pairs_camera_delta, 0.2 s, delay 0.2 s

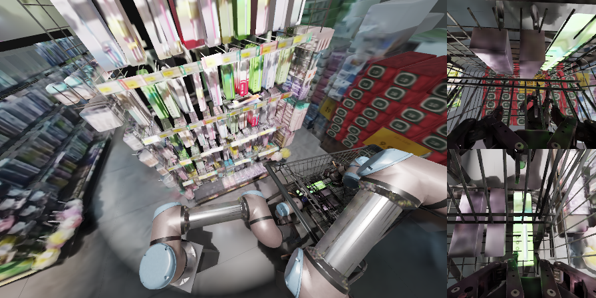R 776 249 952, -5 56 82, -32 -79 52, 31. L 670 317 873, 95 -27 17, -32 -70 64, 88. Camera 1564, -13 -63 -77

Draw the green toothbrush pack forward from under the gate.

R: position x=-1 y=+11 z=+18 rotation rx=-0.1 ry=+0.0 rz=+0.1 grip=+1 | L: position x=+0 y=-5 z=-6 rotation rx=+0.0 ry=+0.2 rz=-0.1
